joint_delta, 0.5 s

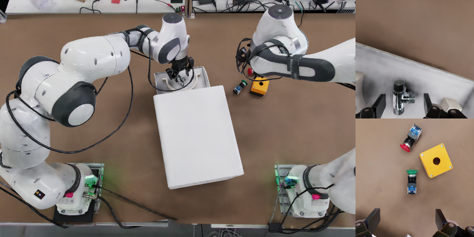R joints 48 3 -19 -127 -1 132 75, 466 -261 202, 0 0 -100, -70 -71 0, 84. L joints -36 37 -7 -90 -8 126 -67, 491 35 114, -12 -8 -99, 51 -86 1, 58. Camera -43 38 1056, 32 2 -95, 0 -100 -2

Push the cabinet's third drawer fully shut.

L607518457555369443539442
